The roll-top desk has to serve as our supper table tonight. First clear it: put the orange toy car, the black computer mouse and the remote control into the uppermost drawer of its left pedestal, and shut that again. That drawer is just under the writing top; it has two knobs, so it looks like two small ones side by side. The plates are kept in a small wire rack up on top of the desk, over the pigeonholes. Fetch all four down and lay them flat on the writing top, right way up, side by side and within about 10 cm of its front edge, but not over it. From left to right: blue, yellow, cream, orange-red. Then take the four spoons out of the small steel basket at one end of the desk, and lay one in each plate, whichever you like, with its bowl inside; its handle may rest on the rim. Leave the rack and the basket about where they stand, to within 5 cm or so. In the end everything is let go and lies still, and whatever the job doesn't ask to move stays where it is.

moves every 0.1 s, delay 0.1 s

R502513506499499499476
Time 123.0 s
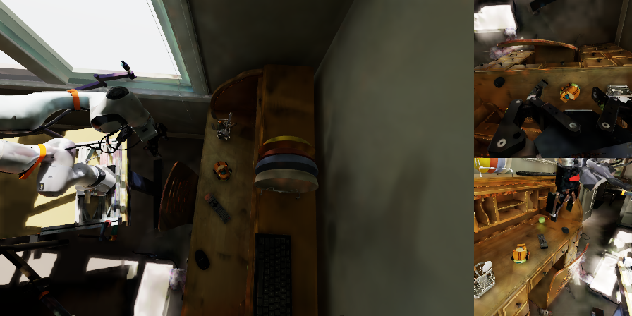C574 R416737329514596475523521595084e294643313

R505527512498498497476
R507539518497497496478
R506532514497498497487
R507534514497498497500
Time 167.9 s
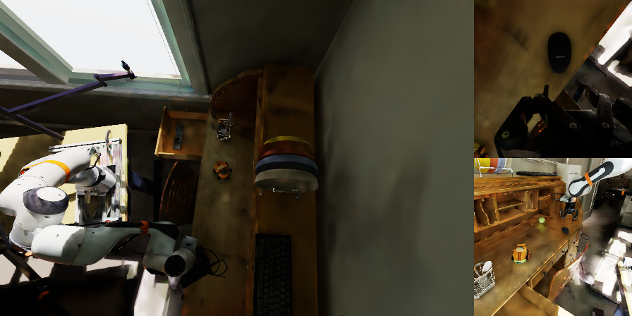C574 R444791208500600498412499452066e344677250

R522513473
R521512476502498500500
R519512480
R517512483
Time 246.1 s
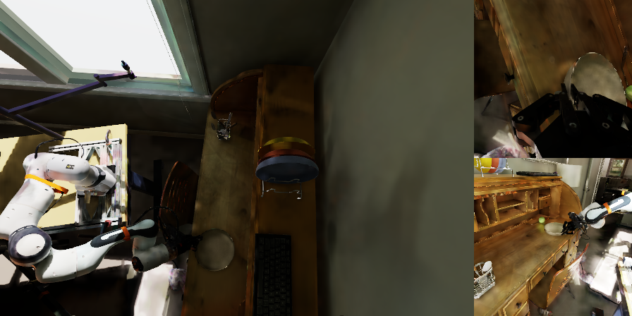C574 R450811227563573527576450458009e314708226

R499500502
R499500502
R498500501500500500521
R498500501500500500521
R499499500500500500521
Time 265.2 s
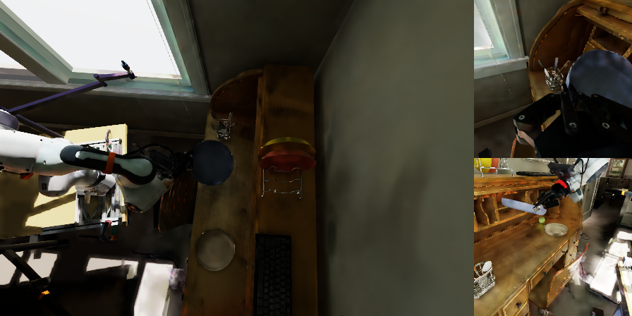C574 R448739326543550575588493454004e321643302

R518537498491500498496
R519542499490500498496
R519534498492501498496
R519535499492501498496
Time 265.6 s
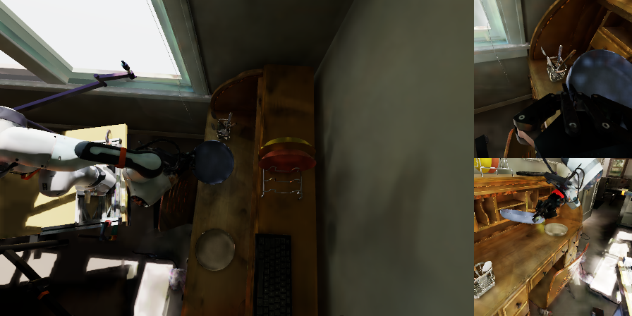C574 R448751329540557571590488458004e326644304

R521537499492501498496
R522541500491501498496
R522534498493502498496
R523536499492501498496
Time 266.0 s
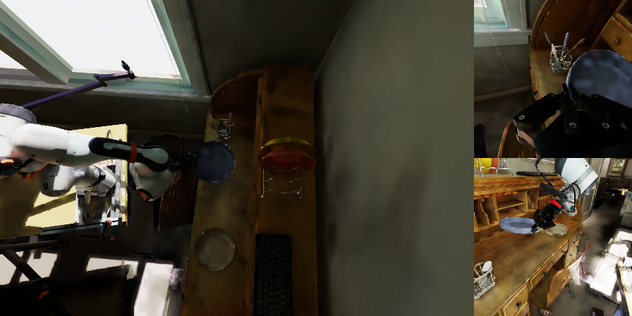C574 R448762332538564567591485463004e332646306

R525538499492501498496
R526543500491501498496
R526535499493502498496
R526538498493502498496
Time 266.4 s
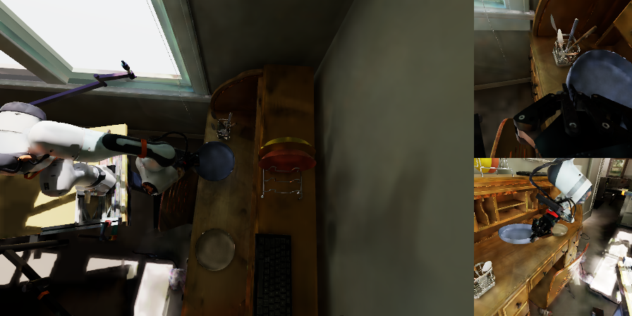C574 R448773335536569562593481467004e339649309

R526541497494502498496
R526546496494502498496
R525538495495502498496
R525541493496503498496
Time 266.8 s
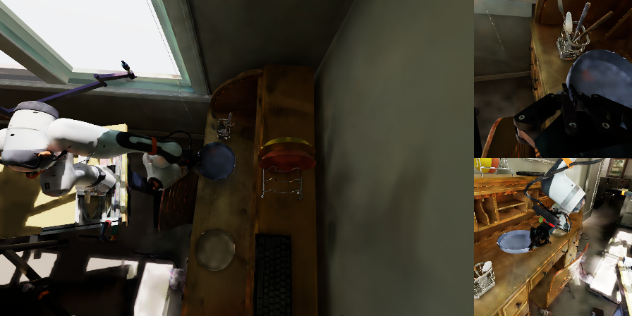C574 R449784337535573559593480471004e346652312

R526543492497503497496
R526546492498504497496
R525540491498504498496
R524538490499504498496
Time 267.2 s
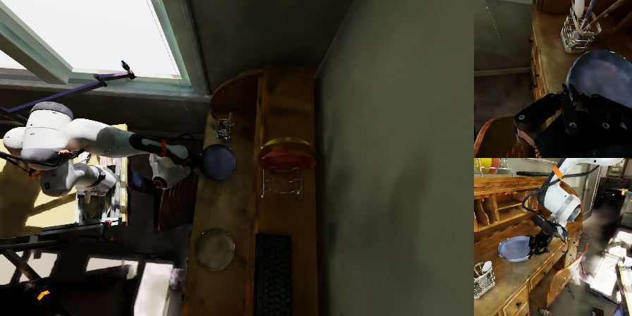C574 R449796337534574558593479472004e354657314

R525533490499504498496
R524529489499504497496
R524525490500504497496e525522497
R523521490500504497496e522520496
